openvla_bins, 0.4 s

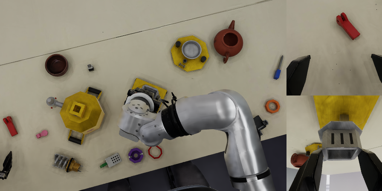R 12 -1 758, 20 -26 95, -92 -37 10, 44. L -386 148 773, 2 -63 78, 99 14 8, 80. Camera 833, 0 -21 -98

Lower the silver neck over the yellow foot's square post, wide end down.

124 128 132 132 125 127 0 128 128 128 128 128 128 255
